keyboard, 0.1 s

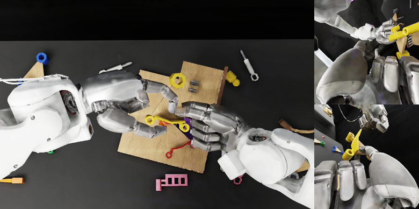R 41 714 136, -96 -23 18, 19 -96 -21, 4, tips -43 -88 190, -40 -98 190, -26 -77 96, -8 -80 90, 10 -86 79. L 14 630 101, 76 48 -44, 40 20 90, 31, tips -48 76 194, -47 116 195, -25 79 99, -6 81 93, 14 87 84. Camera 1030, 0 98 20, 100 0 0

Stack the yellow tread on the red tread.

R> x4 L> a5 f7 w2 i5 j3 x2
